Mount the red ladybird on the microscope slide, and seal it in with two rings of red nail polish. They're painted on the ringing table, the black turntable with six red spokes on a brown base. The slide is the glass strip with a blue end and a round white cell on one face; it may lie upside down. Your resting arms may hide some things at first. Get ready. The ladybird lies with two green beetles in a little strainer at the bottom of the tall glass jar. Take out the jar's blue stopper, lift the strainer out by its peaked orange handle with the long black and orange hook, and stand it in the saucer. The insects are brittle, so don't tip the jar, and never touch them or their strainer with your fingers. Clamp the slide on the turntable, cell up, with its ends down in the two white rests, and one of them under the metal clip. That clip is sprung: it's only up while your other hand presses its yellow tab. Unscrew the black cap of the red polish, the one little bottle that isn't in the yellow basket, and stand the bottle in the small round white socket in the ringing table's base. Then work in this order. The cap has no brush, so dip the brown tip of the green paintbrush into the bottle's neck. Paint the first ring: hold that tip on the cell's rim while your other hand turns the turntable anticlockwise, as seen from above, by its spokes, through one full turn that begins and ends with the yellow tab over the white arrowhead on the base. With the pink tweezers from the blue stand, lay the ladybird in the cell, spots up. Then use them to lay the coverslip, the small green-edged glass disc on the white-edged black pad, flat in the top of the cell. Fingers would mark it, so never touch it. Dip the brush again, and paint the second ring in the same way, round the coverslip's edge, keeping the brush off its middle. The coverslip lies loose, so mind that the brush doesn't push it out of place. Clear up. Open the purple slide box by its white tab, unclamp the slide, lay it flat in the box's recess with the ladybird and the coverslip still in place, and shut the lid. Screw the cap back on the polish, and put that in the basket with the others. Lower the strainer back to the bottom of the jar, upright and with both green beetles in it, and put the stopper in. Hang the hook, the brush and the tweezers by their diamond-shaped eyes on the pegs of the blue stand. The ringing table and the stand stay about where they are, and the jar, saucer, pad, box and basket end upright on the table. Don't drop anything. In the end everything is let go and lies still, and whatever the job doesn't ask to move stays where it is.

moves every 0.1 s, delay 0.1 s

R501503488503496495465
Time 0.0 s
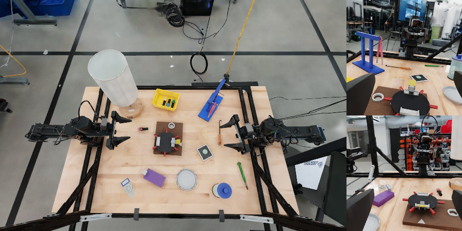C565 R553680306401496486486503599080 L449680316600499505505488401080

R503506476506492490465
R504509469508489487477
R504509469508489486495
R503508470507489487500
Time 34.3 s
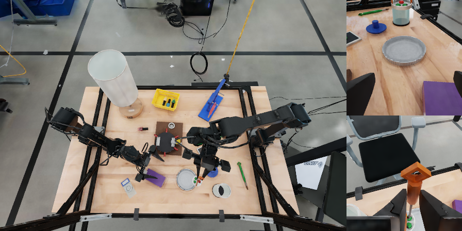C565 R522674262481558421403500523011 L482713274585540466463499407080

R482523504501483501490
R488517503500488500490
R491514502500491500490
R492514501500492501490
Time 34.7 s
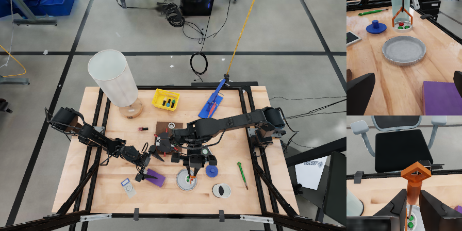C565 R517682264497559419400500504011 L482713274585540466463499407080

R493513501500493501490
R494509501500494501490
R497505501500497500490
R499505500
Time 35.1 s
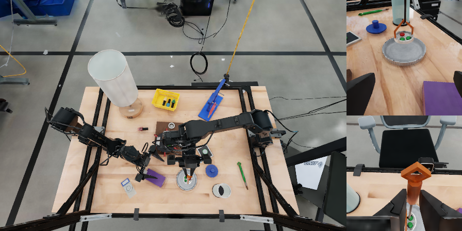C565 R515687264503559419400499495012 L482713274585540466463499407080

R499505500
R499506501500499500490
R499505500
R499505500
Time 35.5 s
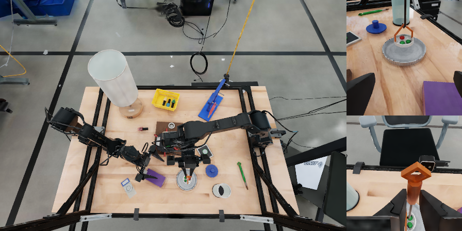C565 R515689264504559419400499494012 L482713274585540466463499407080

R499505500
R500505500
R500502500
hold
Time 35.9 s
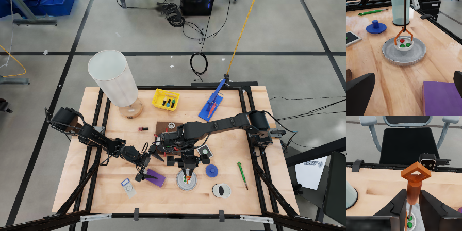C565 R514691264504559419400499494012 L482713274585540466463499407080

hold
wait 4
R499506500
R499510500500500499490
R499509500
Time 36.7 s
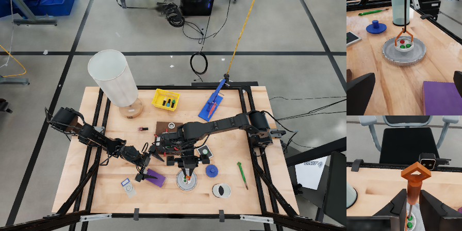C565 R514693264504559419400499494012 L482713274585540466463499407080

R500507500
R500507500
R500507500
R500504500
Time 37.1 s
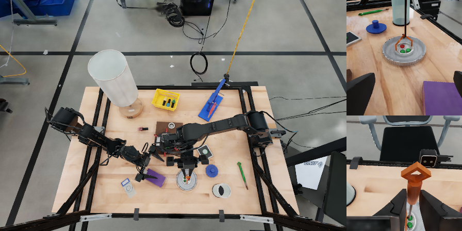C565 R514695264504559419400499494012 L482713274585540466463499407080

R500504500
R500506501
R500506501
R500506500
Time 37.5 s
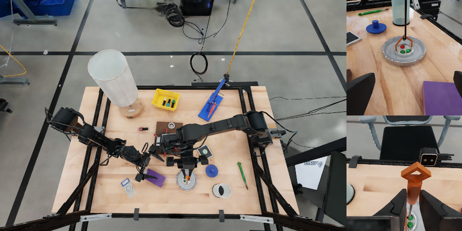C565 R514697264504559419400500495012 L482713274585540466463499407080

R500504500
R501502500
hold
hold
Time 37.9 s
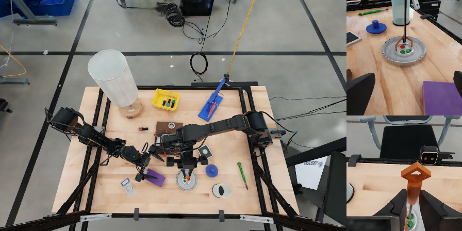C565 R514698264504559419400500495012 L482713274585540466463499407080

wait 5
R494500500 L486499494501499505475
R489500500 L473498488503498511475
R492500500 L479500492503498509485
R495496500 L480501493503497509500
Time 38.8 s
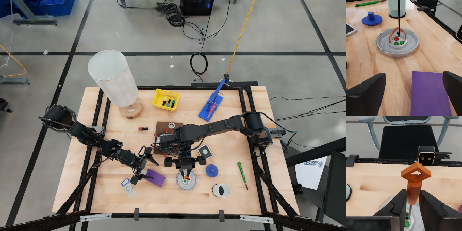C565 R512698264504559419400500495012 L475713271581550469465498406056

R494491500 L473500488503497511500
R495492500 L479501491502498508500
R499490500 L479503492502498508500
R500487500 L473504488503498511500
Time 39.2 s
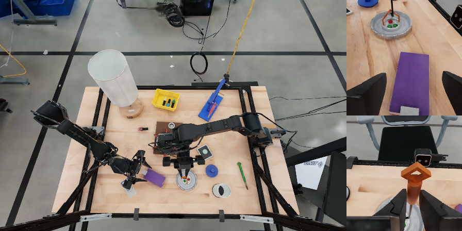C565 R510694264504559419400500495012 L465712266574561473468498405056

R500488500 L476504489503498510500
R501486501500501500490 L477505491502497509500
R503483503500503500490 L473507488503497510500
R504480503500504500490 L469509486503497512500
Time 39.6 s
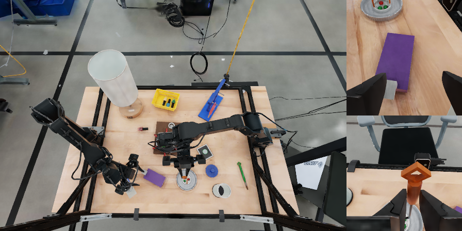C565 R511688265503559419400500497012 L454715262565573479472498404056

R508488508500508500490 L470512487503497512500
R512496512500511500490 L470514486503497512500
R512500514499513500490 L470515487504497512500
R514499518499516500490 L471515487503498512500
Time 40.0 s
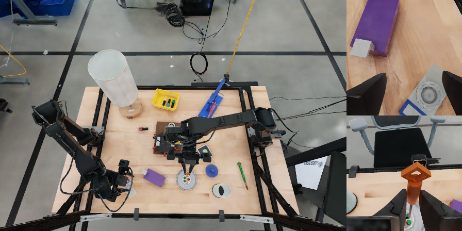C565 R515685268492558419400500510012 L443719257555582485476498403056

R518500522500518499490 L473516488503498511500
R519500525500520499490 L484510493502498506500
R520501525500520500490 L495503498
R520502527500520500490
